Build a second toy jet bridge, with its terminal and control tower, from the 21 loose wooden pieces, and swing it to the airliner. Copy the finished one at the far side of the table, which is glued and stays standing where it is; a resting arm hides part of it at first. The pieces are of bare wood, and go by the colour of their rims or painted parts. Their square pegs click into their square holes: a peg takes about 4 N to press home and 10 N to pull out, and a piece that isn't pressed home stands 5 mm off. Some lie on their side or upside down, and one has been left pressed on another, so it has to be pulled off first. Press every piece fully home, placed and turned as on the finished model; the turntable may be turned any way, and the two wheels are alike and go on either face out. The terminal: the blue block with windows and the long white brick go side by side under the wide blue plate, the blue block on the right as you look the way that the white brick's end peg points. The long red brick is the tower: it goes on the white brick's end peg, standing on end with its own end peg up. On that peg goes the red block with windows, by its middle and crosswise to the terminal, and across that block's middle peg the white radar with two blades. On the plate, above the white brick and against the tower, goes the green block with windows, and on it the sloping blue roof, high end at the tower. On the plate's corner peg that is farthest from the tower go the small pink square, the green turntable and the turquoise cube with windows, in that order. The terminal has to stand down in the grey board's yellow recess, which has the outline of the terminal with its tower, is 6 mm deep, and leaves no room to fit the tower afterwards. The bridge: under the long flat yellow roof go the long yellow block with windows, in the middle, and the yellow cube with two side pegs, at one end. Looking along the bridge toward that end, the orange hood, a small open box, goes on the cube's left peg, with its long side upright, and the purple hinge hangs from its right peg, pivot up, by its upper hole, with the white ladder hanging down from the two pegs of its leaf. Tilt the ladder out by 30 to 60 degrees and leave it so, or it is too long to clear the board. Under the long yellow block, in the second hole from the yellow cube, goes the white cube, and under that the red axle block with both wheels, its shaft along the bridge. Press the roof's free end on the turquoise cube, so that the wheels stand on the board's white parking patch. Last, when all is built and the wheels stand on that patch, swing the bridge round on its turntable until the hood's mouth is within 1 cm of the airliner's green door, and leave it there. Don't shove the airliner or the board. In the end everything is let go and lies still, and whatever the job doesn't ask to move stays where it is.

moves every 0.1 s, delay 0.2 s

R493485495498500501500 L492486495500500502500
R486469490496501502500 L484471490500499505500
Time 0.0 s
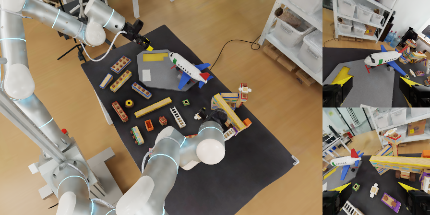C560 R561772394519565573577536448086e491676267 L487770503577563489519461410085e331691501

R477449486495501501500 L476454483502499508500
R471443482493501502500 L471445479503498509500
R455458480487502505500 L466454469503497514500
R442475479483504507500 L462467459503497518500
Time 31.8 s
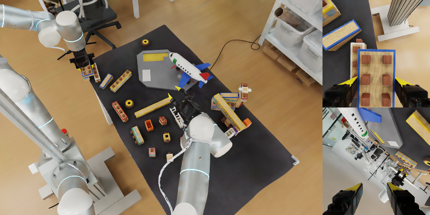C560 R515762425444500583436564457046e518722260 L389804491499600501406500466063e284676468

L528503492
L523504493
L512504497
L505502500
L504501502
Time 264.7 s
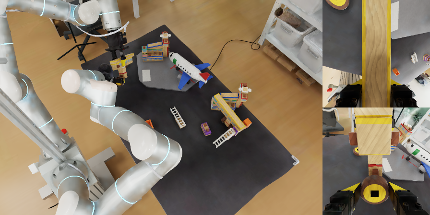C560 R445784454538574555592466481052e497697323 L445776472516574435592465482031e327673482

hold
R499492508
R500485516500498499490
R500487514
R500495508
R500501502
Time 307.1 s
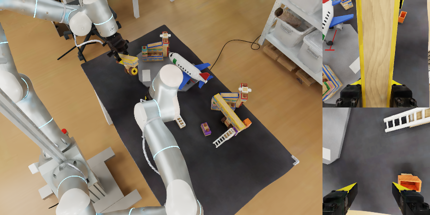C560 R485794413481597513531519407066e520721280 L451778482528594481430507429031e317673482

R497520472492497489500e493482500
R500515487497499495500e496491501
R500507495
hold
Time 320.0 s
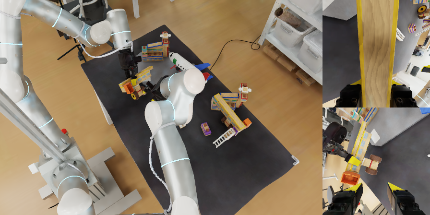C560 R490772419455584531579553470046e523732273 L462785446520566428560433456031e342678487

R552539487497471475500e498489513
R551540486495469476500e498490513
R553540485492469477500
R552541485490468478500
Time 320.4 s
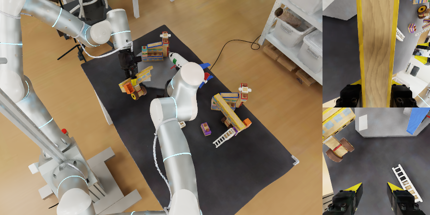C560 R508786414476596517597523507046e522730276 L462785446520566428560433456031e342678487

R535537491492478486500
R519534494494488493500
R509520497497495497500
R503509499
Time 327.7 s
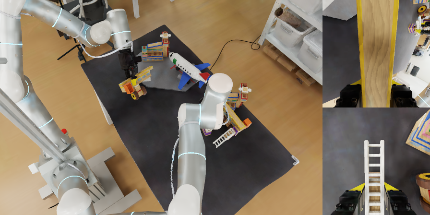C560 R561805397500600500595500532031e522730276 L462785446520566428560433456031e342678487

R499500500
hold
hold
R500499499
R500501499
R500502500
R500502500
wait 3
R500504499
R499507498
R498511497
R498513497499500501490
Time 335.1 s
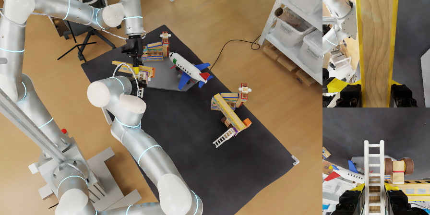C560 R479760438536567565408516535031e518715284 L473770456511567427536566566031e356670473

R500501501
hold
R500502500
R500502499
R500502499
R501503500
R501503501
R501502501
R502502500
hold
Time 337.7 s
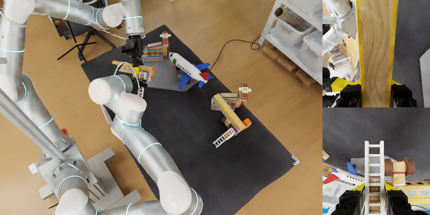C560 R479762440536568563408515536031e518715286 L473771456511567427535566566031e356670473

R501503500502504501490 L500498497
R499501499501502500490 L499500500
R499498499499500499490 L499501501
R498497499 L499502502
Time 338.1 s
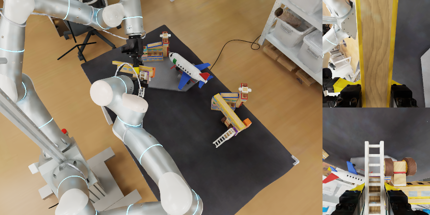C560 R479762440536567565408515536031e518716285 L473770456511567427536566566031e356670473

R498496500 L499503503
R498497500 L499503504
R499497500 L500502504
R499497500 L500502504
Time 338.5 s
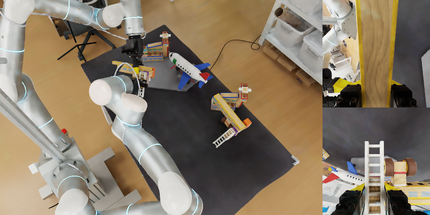C560 R479762440536568564408516535031e518715285 L473770456511567426536566565031e356670473

R499497500 L500502504
R499497500 L500503504
R499497500 L500503504
R499497500 L500502503
R499497501 L500502503
R499497501 L500502504
R499497500 L500502504
R499498500 L500502503
R499498500 L500502503
R499498500 L500502503
R499498500 L500502503
R499498500 L500502503
R499497499495500501490 L500501502
R500497499490501503490 L500500501
R499492500486503506490
R499490501483504507490 L501499502
R499486503480504508490 L501498503
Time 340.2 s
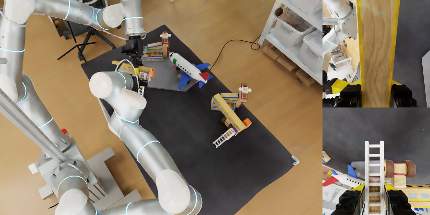C560 R479762439534576556407516534031e516712288 L472771455510567426536567565031e357671473

R499485505479504508490 L501499504
R499483507479505508490 L501499504
R499484508479505508490 L501499505
R500485510482505507490 L501499505
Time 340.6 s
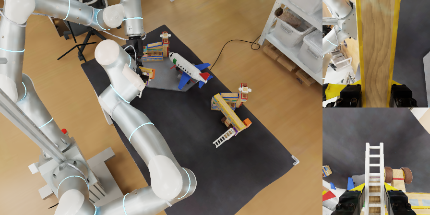C560 R478759437525594523407516534031e510704302 L473771455510566426536567565031e357670473

R500486511485504507490 L501499506
R500490510490503505490 L500500505
R500492509494503503490 L500501504
R500495506 L499502503
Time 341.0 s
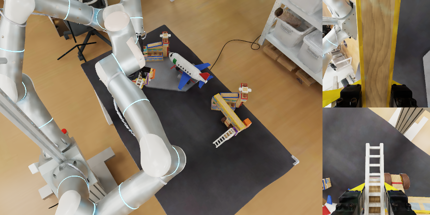C560 R478756438516599500407516534031e503700316 L473770455510567426536567565031e357670473

R500497505 L499502502
R499498503 L499502501
R500498502 L499502500
R500498501 L499502499
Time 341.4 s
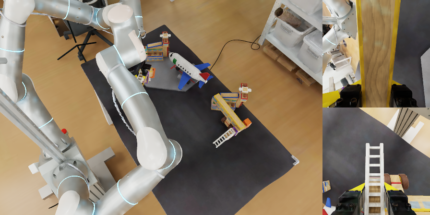C560 R478755439515599497408516535031e500699320 L473770456511567426536566566031e356670473

R500498501
R500498501
R500498501
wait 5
R500499500500500500516
R500499500500500500516
R500500500500500500513
R499504499 L501498498
R499505499 L502497498
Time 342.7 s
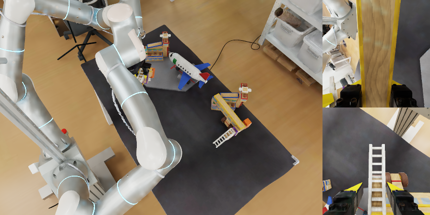C560 R478754440516599498408515535046e500699320 L472771457511567427535566566031e356670473

R499505499 L501497498
R500504499 L501498499
R498490500
R496477500
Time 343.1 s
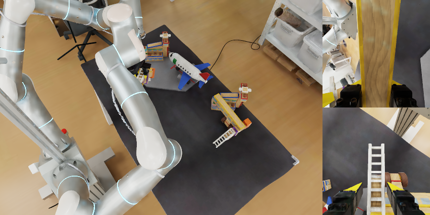C560 R478754440516599497408516535046e500699320 L473771456511567426536567566031e356670473

R494466503
R493462503
R496474503
R498487502
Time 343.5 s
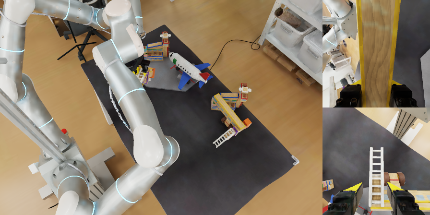C560 R477746439516599496408516535046e498696321 L473771456511567426536567566031e356670473

R499497500
hold
hold
hold
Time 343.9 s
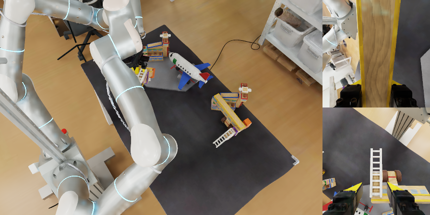C560 R476743440516599497408516535046e496695322 L473771456511567426536566566031e358671473

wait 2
L514503505
L527507510
L529497512501501499490
L523486512502503498490
L517487522510511490490
L514496531517518483490
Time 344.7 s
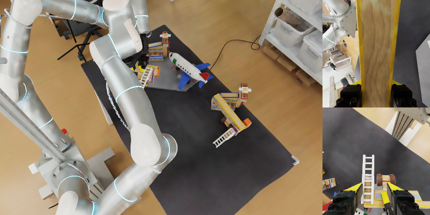C560 R476742440516599497408516535046e496695322 L481768459510567426538566565031e363673474

L511499533518521483490
L510499532517523484490
L511499532517524485490
L511500532517524486490
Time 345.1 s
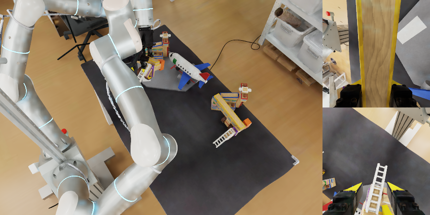C560 R476742440516599497408516535046e496695322 L485767471507581442572536559031e366674473

L511500531516525488490
L510500532516526489490
L509500526513520492490
L507500519510514495490
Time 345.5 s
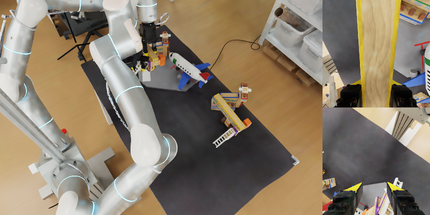C560 R476742440516599497408516535046e496695322 L488768484504592461595509531031e368676473

L506501516508513497490
L506501515508514497490
L505524509505508498490
L502547503
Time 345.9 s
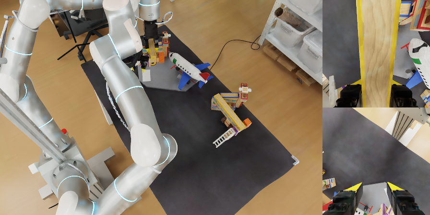C560 R476742440516599497408516535046e496695322 L489768491502596472599500510031e371677473

L495555498
L492548498499500503490
L496525499
L497511499
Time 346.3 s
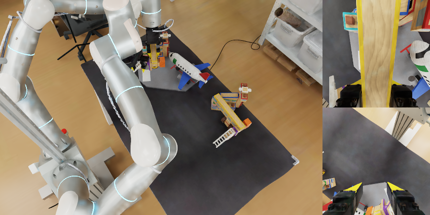C560 R476742440516599497408516535046e496695322 L491783492503596474600499509031e374679474

L500503500
L500502501
L499502501
hold
hold
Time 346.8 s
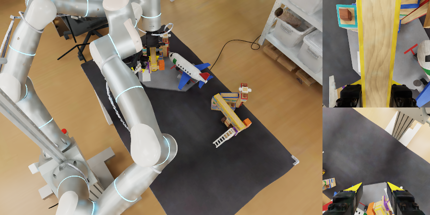C560 R476742440516599497408516535046e496695322 L490785491503596473600500509031e374680475

hold
L489501487
L478501473499500500490
L469499462
L468496462498502500490
L479502482
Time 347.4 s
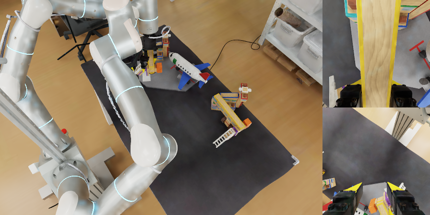C560 R476742440516599497408516535046e496695322 L484787484503596473600500509031e370677475

L491509504
L497513511
L498515508
L499510503
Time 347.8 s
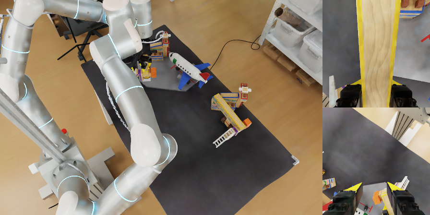C560 R476742440516599497408516535046e496695322 L479789482503596472600499507031e365675475

L498506502
L499502501
L500501501
hold
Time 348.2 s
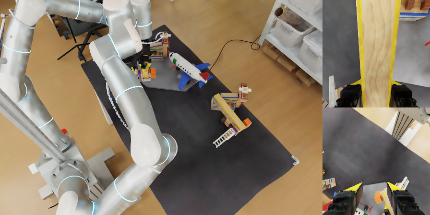C560 R476742440516599497408516535046e496695322 L478791483502596472600500508031e366676476

hold
L500501500
L499502500
L499502500
L499502499
hold
L500502500
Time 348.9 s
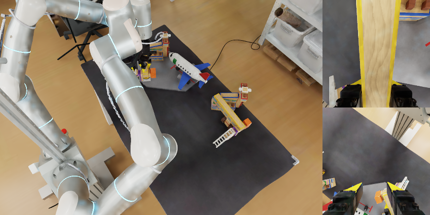C560 R476742440516599497408516535046e496695322 L478792483503596472600499508031e366676476

hold
L500501501
hold
L499500501
hold
L498500500
L499501500
L500503500
L500503500
L500502500
hold
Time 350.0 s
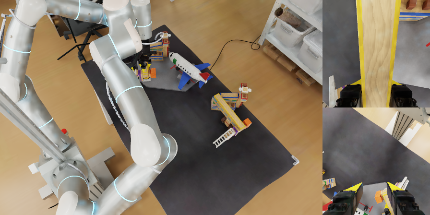C560 R476742440516599497408516535046e496695322 L478793483503596472600500508031e366676476

hold
L500503500501500501490
L500505500503500501490
L500506501504500500490
L500506500504500500490
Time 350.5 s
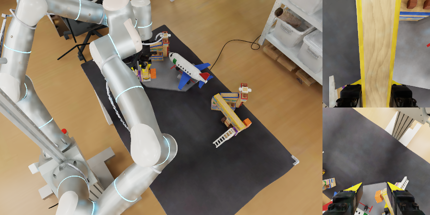C560 R476742440516599497408516535046e496695322 L478794483502596473600500508031e366676476

L499504499
L498502499
L498502499500500500514
L498502499500500500507
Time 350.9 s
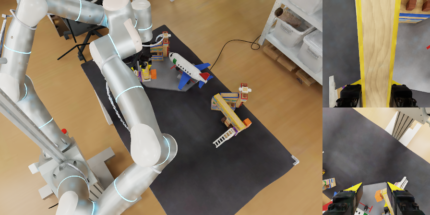C560 R476742440516599497408516535046e496695322 L479795483503597476600499508031e367676475

L498501499500500501506
hold
hold
hold
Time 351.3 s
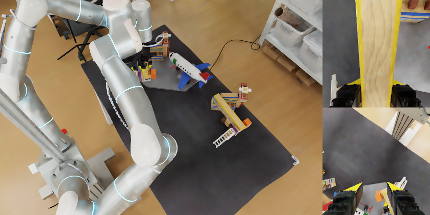C560 R476742440516599497408516535046e496695322 L478795483502597476600500508039e367676475

L500499511503501500500
L499499522507501500500
L499496535510500501500
L498495541511500501500
L499494545512500500500
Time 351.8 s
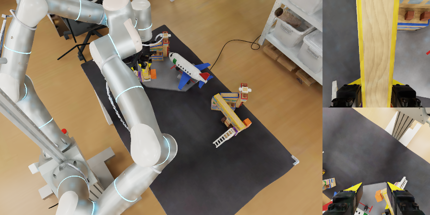C560 R476742440516599497408516535046e496695322 L477795491501599484600500507039e367676474

L499494546512500500500
L499495537510500501500
L500496528508500501500
L501498514504500500500
